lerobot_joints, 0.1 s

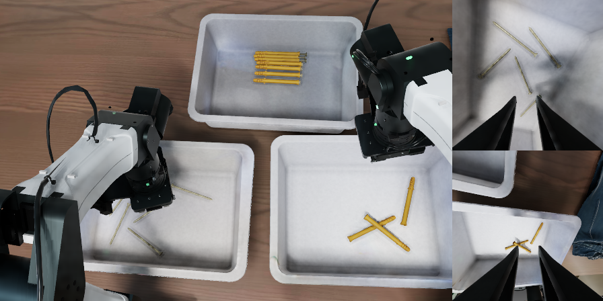R joints 22 100 79 -70 8 10, 302 -159 141, 4 -14 -99, 18 -97 14, 29. L joints -7 91 49 -51 -4 -114, 232 234 60, -5 7 -100, 95 31 -3, 30. Camera -5 10 873, 37 12 -92, 8 -99 -10
{"right_j1.pos": 21.5, "right_j2.pos": 99.7, "right_j3.pos": 79.5, "right_j4.pos": -70.2, "right_j5.pos": 8.0, "right_j6.pos": 9.9, "right_grip.pos": 32, "left_j1.pos": -7.4, "left_j2.pos": 91.2, "left_j3.pos": 48.5, "left_j4.pos": -50.7, "left_j5.pos": -3.9, "left_j6.pos": -114.2, "left_grip.pos": 33}

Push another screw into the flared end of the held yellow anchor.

{"right_j1.pos": 17.2, "right_j2.pos": 88.9, "right_j3.pos": 67.8, "right_j4.pos": -66.6, "right_j5.pos": 4.0, "right_j6.pos": 19.1, "right_grip.pos": 33, "left_j1.pos": -7.4, "left_j2.pos": 91.3, "left_j3.pos": 48.5, "left_j4.pos": -50.7, "left_j5.pos": -3.9, "left_j6.pos": -114.2, "left_grip.pos": 33}
